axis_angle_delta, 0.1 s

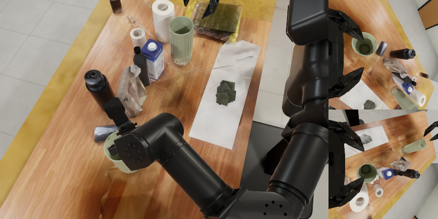R 449 -199 311, 24 41 -88, 87 -50 0, 95. L 514 354 268, 36 -30 -89, -64 -77 0, 95. Camera 262 574 1062, 19 -40 -90, -95 -32 -6

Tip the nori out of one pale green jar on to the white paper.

right position: 0.0 0.0 0.0; rotation: -0.56 -0.32 -0.76 0.1
left position: 0.0 0.0 -0.1
